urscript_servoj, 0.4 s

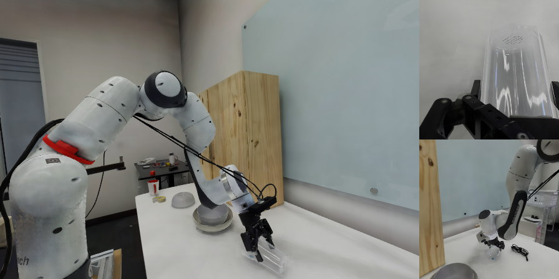R joints 22 39 -18 -119 -47 153 -55, 582 -32 39, 13 -48 -87, -97 -26 0, 81. Camera 153 -476 498, 45 89 -5, 89 -45 -6
servoj([0.3782, 0.6791, -0.3191, -2.0727, -0.8187, 2.6766, -0.9682])
rq_move(17)

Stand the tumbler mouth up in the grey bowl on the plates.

servoj([0.2115, 0.4908, -0.1690, -2.1449, -0.6073, 2.6376, -1.2516])
rq_move(135)
